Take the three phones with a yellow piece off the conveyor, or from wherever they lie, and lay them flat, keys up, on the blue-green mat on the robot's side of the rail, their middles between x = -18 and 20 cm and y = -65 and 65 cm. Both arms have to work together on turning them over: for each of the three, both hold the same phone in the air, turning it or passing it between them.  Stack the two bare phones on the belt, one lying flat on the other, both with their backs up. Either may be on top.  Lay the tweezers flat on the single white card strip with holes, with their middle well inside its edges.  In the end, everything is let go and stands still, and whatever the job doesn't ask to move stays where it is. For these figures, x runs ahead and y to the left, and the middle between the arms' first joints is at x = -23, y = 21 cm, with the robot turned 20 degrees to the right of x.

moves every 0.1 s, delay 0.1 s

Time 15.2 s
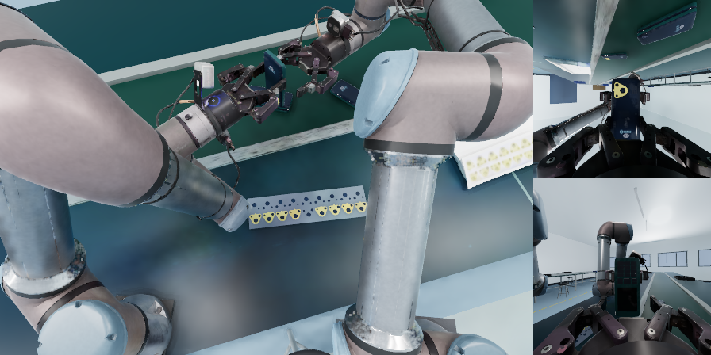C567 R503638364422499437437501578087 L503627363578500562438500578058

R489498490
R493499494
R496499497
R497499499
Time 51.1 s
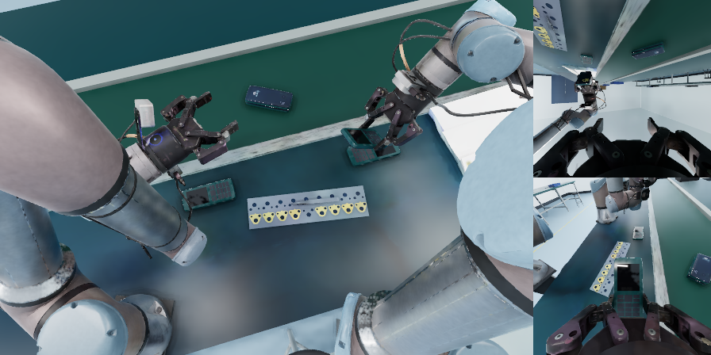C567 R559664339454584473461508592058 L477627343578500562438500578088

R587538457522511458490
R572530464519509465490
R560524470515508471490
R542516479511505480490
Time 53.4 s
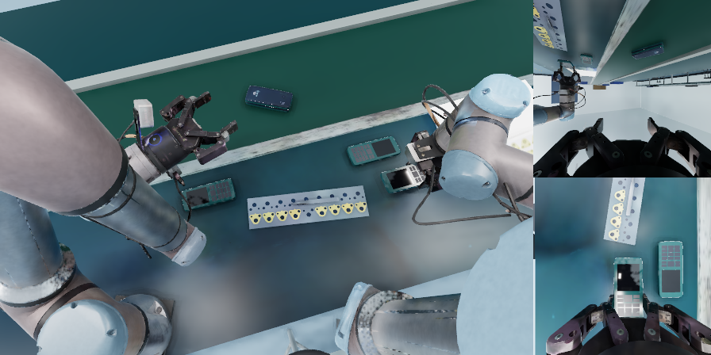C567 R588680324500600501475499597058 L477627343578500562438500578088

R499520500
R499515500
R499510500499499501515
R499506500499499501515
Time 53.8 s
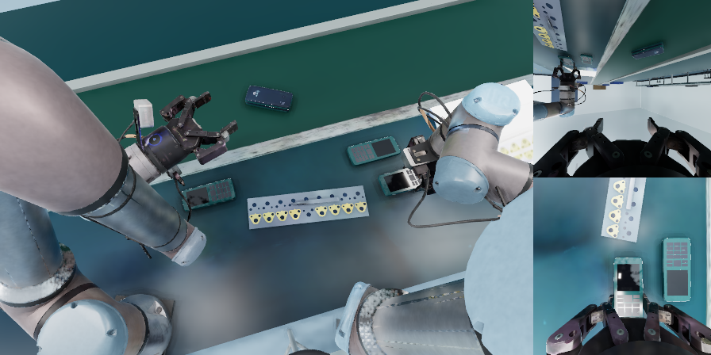C567 R589685324500600501475499597058 L477627343578500562438500578088

R499504500499499501515
R499502500500500500515
R500499500500500500515
R500496500
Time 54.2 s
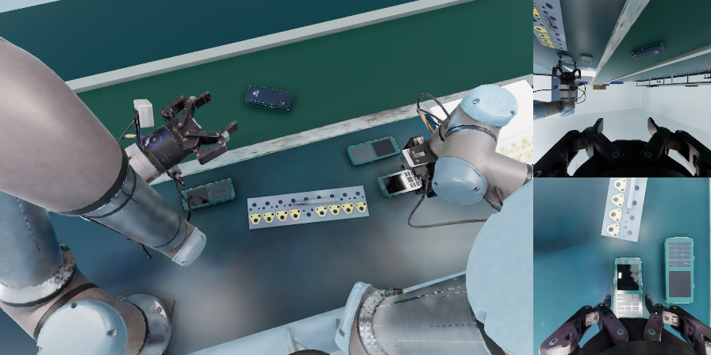C567 R588687324500600500475500597072 L477627343578500562438500578088

R500484500500500500514
R500473500500500500514
R500459501500500500514
R500449501500500500514
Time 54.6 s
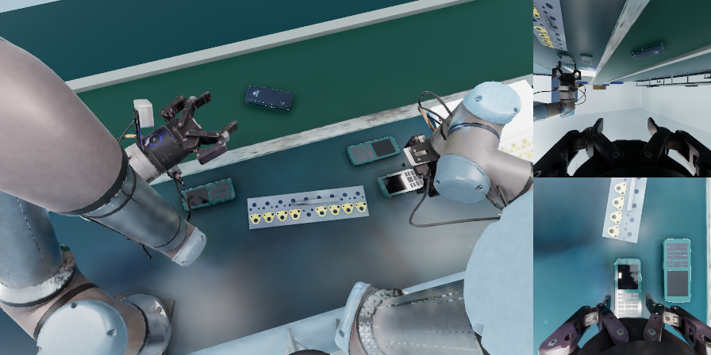C567 R588684324500600500475500597077 L477627343578500562438500578088

R500438500500500500506
R500429500
R500430500
R500433499
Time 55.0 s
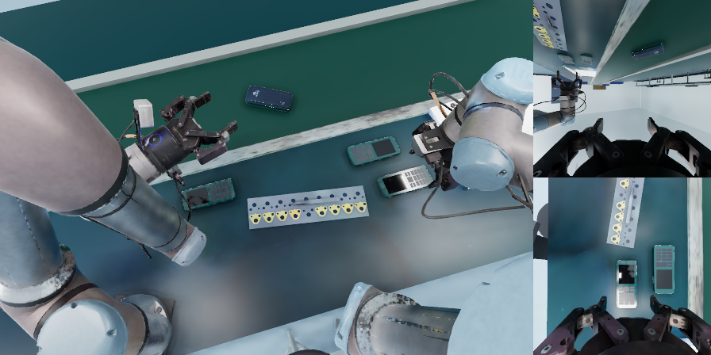C567 R588670324500600500475500597087 L477627343578500562438500578088

R499448499
R499461499
R499476499
R500486500
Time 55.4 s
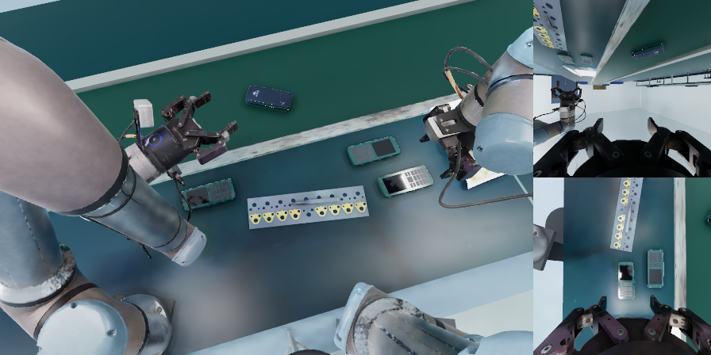C567 R588657324500600500475500597087 L477627343578500562438500578088

R500492500
R500496500
R500497500
hold
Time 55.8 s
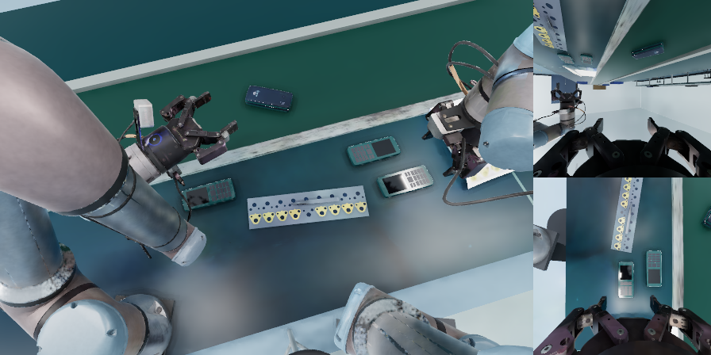C567 R588655324500600500475500597087 L477627343578500562438500578088

hold
hold
hold
hold
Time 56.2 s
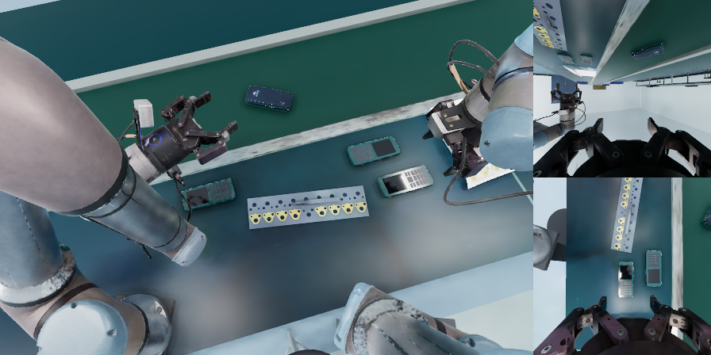C567 R588654324500600500475500597087 L477627343578500562438500578088

hold
hold
hold
hold
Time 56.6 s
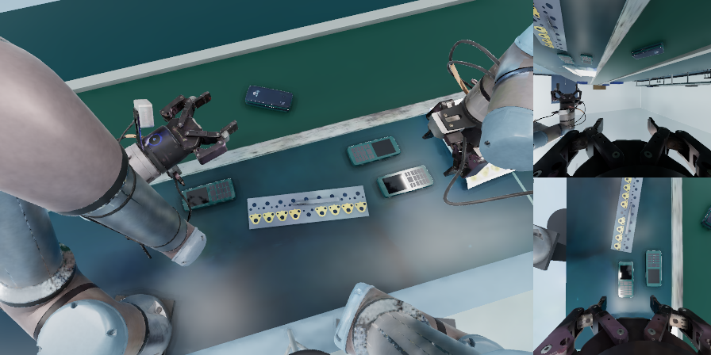C567 R588654324500600500475500597087 L477627343578500562438500578088

hold
hold
hold
hold
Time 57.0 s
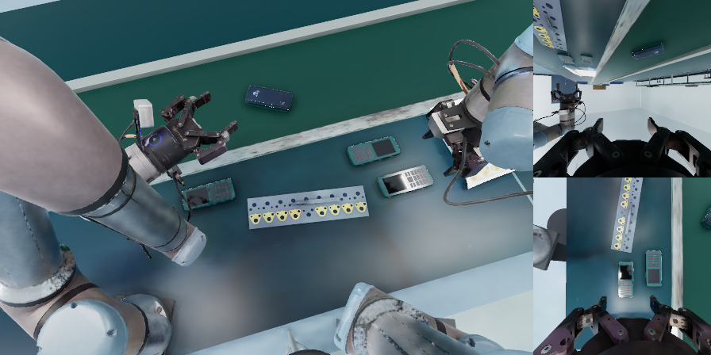C567 R588654324500600500475500597087 L477627343578500562438500578088

hold
hold
hold
hold
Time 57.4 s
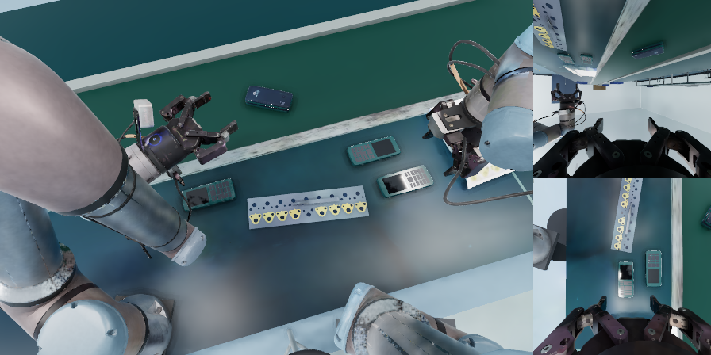C567 R588654324500600500475500597087 L477627343578500562438500578088

done
